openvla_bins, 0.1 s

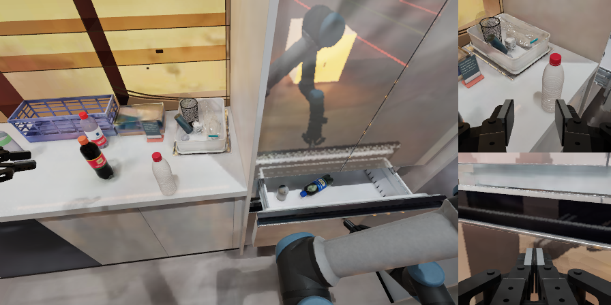R 484 293 905, -49 -54 68, 87 -37 33, 1. L -489 19 532, 61 -11 79, 71 53 -47, 35. Camera 1094, 0 -66 -75

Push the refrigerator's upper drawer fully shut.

126 116 138 131 122 125 1 128 128 128 128 128 128 106
